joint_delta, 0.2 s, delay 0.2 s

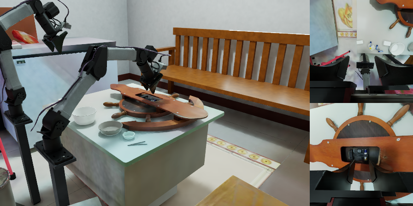R joints 5 138 131 -43 -6 12, 588 -150 115, 61 16 -78, 0 -98 -20, 46. L joints 12 85 111 -87 4 9, 273 283 319, 49 3 -87, 4 -100 -1, 87. Camera -278 -1086 513, 65 67 -35, 72 -69 0

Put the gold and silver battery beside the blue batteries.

R492576532521485491499
